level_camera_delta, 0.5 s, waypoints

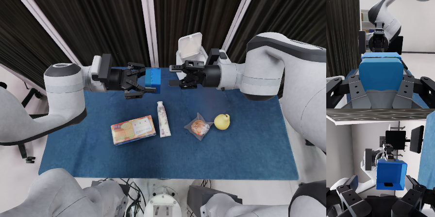R 16 505 312, -100 -2 0, -2 100 2, 85. L -47 524 306, 100 6 -2, -2 -4 -100, 56. Camera 863, -2 93 36, 100 2 0

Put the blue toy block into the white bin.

R495504488497501498501 L512489500505499493460
